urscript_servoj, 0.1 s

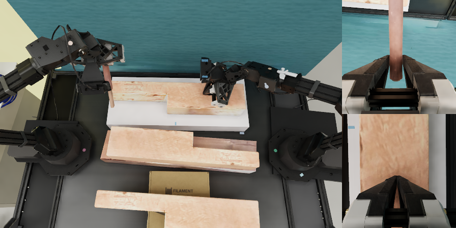R joints -29 -3 24 21 45 -46, 194 -87 154, 3 50 -87, 100 -2 3, 0. L joints 34 -19 12 19 86 120, 227 251 301, 35 3 -93, -10 100 0, 18. Camera -182 29 915, 35 1 -94, 2 -100 0
servoj([-0.5106, -0.0471, 0.4145, 0.3708, 0.7926, -0.7984]) # right
rq_move(255) # right
servoj([0.5948, -0.3341, 0.2067, 0.3367, 1.5036, 2.0905]) # left
rq_move(175) # left

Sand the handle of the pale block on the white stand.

servoj([-0.5063, -0.0180, 0.4240, 0.3670, 0.7944, -0.8011]) # right
servoj([0.4363, -0.4045, 0.3314, 0.7553, 1.3168, 1.8380]) # left
rq_move(255) # left
